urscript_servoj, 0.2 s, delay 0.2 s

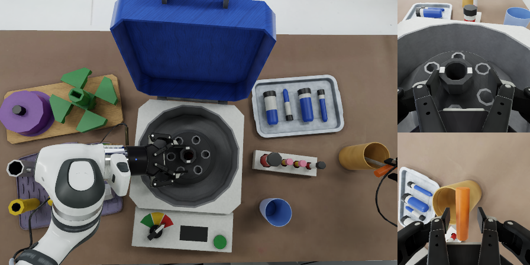R joints 27 -33 -50 -149 -14 142 54, 455 -538 152, 35 15 -92, -84 -39 -38, 46. L joints -21 3 -5 -132 -86 128 126, 482 36 139, 6 -88 -48, -100 -8 2, 68. Camera 444 9 851, 16 -2 -99, 0 -100 2
servoj([0.4645, -0.5732, -0.8651, -2.5976, -0.2455, 2.4761, 0.9497]) # right
rq_move(120) # right
servoj([-0.3712, 0.0485, -0.0939, -2.2990, -1.4958, 2.2426, 2.1920]) # left
rq_move(57) # left

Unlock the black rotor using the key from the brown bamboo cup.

servoj([0.4996, -0.5696, -0.8971, -2.5897, -0.2426, 2.4804, 0.9321]) # right
rq_move(121) # right
servoj([-0.3778, 0.0969, -0.1014, -2.2598, -1.5222, 2.2669, 2.2181]) # left
